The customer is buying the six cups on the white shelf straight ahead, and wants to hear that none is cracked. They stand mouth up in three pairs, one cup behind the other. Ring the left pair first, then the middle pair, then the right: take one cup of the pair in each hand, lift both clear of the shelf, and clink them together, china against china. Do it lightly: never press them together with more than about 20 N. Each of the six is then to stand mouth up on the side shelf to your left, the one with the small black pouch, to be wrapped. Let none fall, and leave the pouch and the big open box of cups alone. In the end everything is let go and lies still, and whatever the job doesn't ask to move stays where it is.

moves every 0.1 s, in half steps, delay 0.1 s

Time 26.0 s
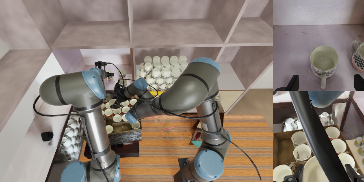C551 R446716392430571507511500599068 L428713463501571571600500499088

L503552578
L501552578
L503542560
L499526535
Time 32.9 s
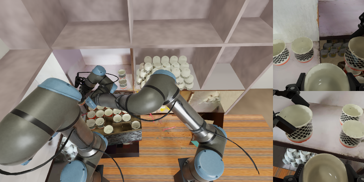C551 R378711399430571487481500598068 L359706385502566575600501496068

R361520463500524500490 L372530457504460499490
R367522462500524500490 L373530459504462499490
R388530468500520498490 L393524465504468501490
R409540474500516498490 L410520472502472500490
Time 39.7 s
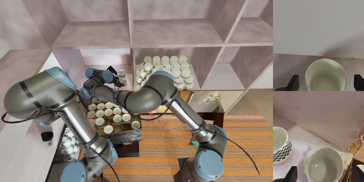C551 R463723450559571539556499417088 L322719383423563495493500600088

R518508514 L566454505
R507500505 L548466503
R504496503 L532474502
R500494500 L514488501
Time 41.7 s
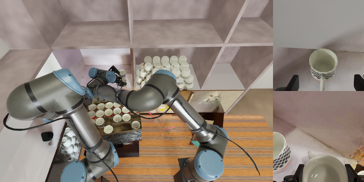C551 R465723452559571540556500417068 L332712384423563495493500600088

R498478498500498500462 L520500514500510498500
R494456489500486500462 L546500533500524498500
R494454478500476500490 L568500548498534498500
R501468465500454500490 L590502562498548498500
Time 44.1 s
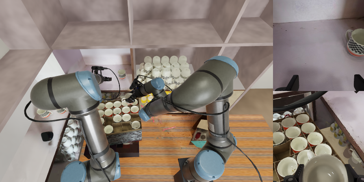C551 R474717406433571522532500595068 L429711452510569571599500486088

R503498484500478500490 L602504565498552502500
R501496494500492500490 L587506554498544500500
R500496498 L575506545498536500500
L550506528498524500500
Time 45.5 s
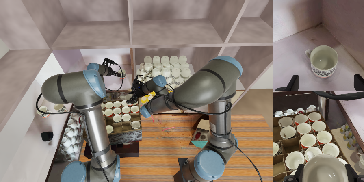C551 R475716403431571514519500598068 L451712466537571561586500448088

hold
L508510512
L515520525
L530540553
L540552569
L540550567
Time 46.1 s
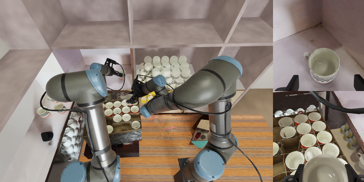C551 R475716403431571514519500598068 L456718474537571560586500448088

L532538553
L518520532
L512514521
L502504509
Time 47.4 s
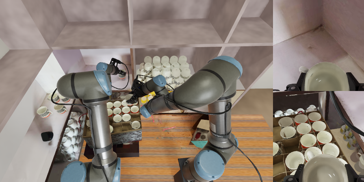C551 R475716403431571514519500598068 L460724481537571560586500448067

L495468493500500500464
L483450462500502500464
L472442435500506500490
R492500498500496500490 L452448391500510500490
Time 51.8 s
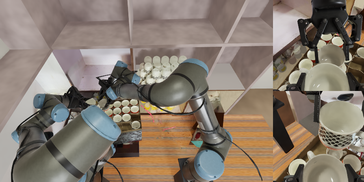C551 R431709384450571451430500572068 L419697381555571544563500422067

R502496502
R502496502
R502496502
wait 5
L488500498500496500490
L477502493500490498490
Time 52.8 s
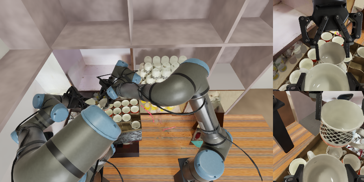C551 R432709385450571451430500572068 L418697381555571544563500422067

L447504481502478498490
L426506471502468498490
R486500497 L400508460502456498490
R473502495500502500490 L390508456502452498490
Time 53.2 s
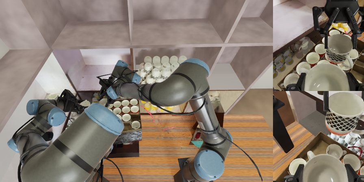C551 R432709385449571451430500572068 L408698377548570553574500432067

R436506485500506500490 L382510455502450498490
R410514478500508500490 L382508455502450498490
R376516470500512500490 L382510455502450498490
R362518467500512500490 L381510452502448498490
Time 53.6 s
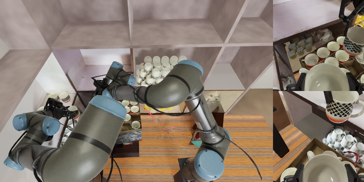C551 R420709382447571453433500574068 L387699369530569566591500458067

R350518465500514498490 L381510454502450500490
R350518467500512498490 L381510452502448498490
R350520465498512498490 L382508455502450500490
R350520465498512500490 L383510453504448499490
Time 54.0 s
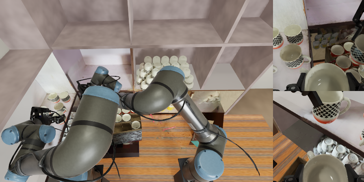C551 R393711376444571458439500580068 L365701360508568573599500489067

R350520465498514500490 L383510453504450501490
R350520465500514500490 L383512453504450499490
R354520465500512500490 L385510453502452498490
R358522466500512498490 L389510454502452498490
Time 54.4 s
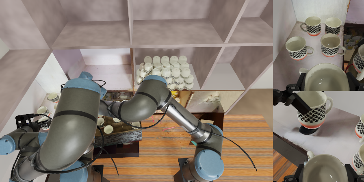C551 R363713370440570463447499585068 L341703351482566572597500524067

R383532471500510498490 L406510461502458500490
R405542473500508498490 L421508468502466500490
R444550483 L449508478500478500490
R466548487 L464504485500484500490
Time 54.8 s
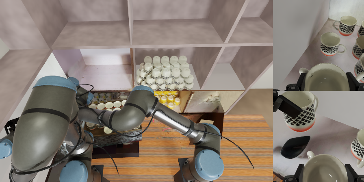C551 R346717366438571466451499587068 L327704345467566568590500544067

R489538494 L485502493500492500490
R493528495 L494500499
R499516496
R499512496
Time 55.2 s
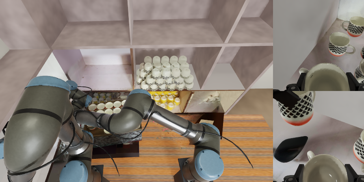C551 R343722365438571466451500587068 L324704343463566566587500549067

R500508498
R500504498
R500504498
R500506498
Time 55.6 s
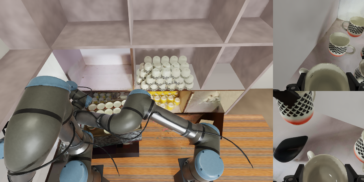C551 R343723365438571466451500587068 L324704344463566566587500549067

hold
hold
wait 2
R500502500500500500520
R500502500500500500520
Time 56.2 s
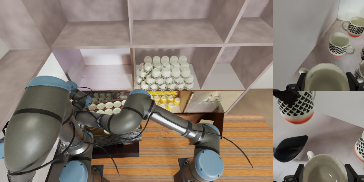C551 R343723365438571466451500587068 L324704344463566566587500549067

R513492507500500500520 L497504504500494500490
R526484515500500500513 L495508507500486500490
R562456537 L488518518500464500490
R585432553 L483526525500446498490
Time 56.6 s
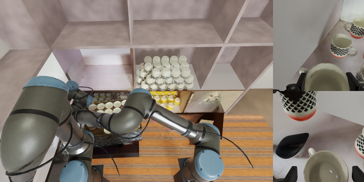C551 R347722367439571466451500587088 L323705345457566562583501556067

R614432575 L479532533500430498490
R621444589 L477536532500424498490
R631464603 L475536536500422500490
R630474605 L475536536500422500490
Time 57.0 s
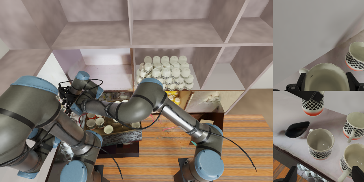C551 R365713379438571466451500587088 L319710350437566541555500584067

R612484593 L475538532500432500490
R597486580 L479542526500440500490
R563488553 L481550515500464500490
R544490537 L484550509500480500490
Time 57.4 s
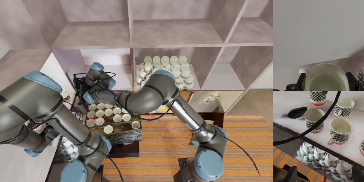C551 R386711396438571466451500587088 L314718356425566510513500599067

R517492516 L490540500
R511494508 L494526501
R502494500 L498512498
R502494500 L498506498
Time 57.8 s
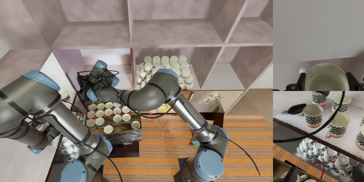C551 R388710398438571466451500587088 L313723357425566509511499599067

R502494500
R502494500
R502494502
hold
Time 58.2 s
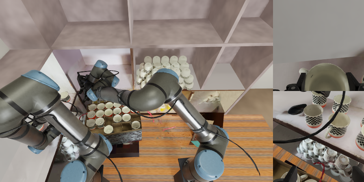C551 R389710398438571466451500587088 L313723357425566509511499599067

hold
hold
hold
L500502498498500500521
L500502500498498500521
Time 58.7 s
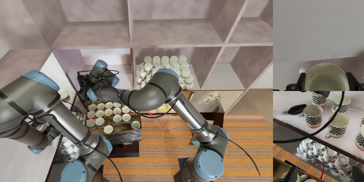C551 R389710398438571466451500587088 L313723356425566509511500599067

L513494498500500500521
L522486500500500500515
L552464496
L572450496
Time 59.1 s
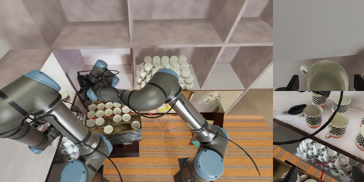C551 R389710398438571466451500587088 L315722356425566508511500599088

L598434490
L606430490
L596434490
L579446493
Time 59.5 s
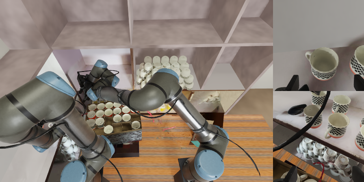C551 R389710398438571466451500587088 L334710354425566508511500599088

L550464495
L535476499
L515488499
L506496499
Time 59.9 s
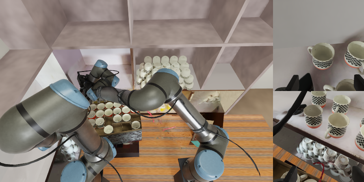C551 R389710398438571466451500587088 L341705353425566508511500599088

hold
hold
hold
hold
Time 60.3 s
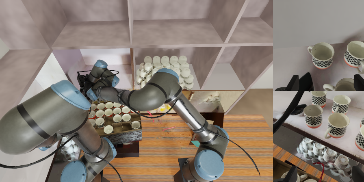C551 R389710398438571466451500587088 L341705353425566508511500599088

hold
hold
hold
hold
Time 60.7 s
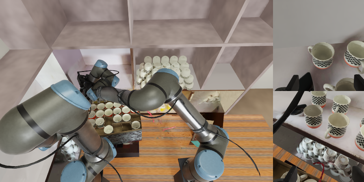C551 R389710398438571466451500587088 L341705353425566508511500599088

hold
hold
hold
hold
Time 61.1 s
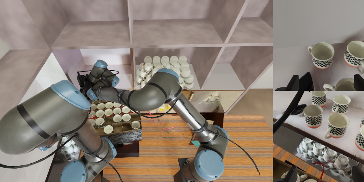C551 R389710398438571466451500587088 L341705353425566508511500599088

done
